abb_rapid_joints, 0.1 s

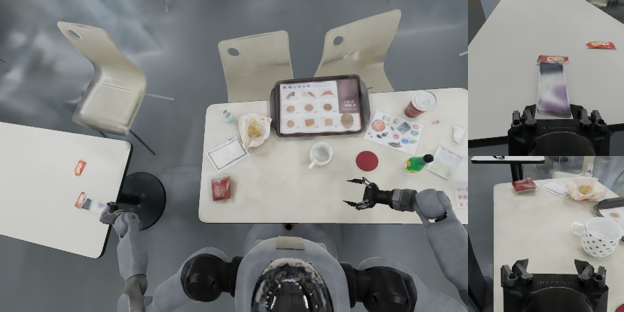R joints -108 29 47 115 24 -5 -60, 275 -222 115, 20 76 -62, 97 -26 0, 79. L joints 117 -43 -65 -77 -88 3 -37, 167 891 17, 20 78 -59, 97 -26 -2, 61. Camera 145 8 1314, 22 18 -96, 4 -98 -18
T_ROB_R: MoveAbsJ [-107.8,28.9,46.9,114.7,23.7,-4.7,-59.5], vmax, fine, tool0;
T_ROB_R: g_MoveTo 79.4;
T_ROB_L: MoveAbsJ [116.8,-43.0,-64.7,-77.4,-88.2,3.4,-36.7], vmax, fine, tool0;
T_ROB_L: g_MoveTo 60.7;

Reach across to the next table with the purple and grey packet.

T_ROB_R: g_MoveTo 80.3;
T_ROB_L: MoveAbsJ [114.9,-44.7,-61.2,-76.9,-83.4,-3.4,-36.7], vmax, fine, tool0;
T_ROB_L: g_MoveTo 67.3;
